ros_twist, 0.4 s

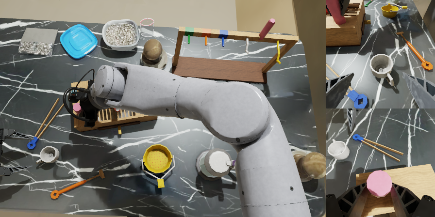R 386 242 101, -2 58 -81, 100 4 0, 30. L 250 395 65, 11 -76 -64, -99 -15 0, 82. Camera 164 3 854, 30 -3 -95, 3 -100 4

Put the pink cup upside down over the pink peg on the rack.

right_twist: {linear: {x: 0.005, y: -0.020, z: 0.140}, angular: {x: -0.01, y: 0.00, z: -0.02}}
right_gripper: {position: 0.017}
left_twist: {linear: {x: 0.000, y: 0.000, z: 0.000}, angular: {x: 0.00, y: 0.00, z: 0.00}}
left_gripper: {position: 0.083}
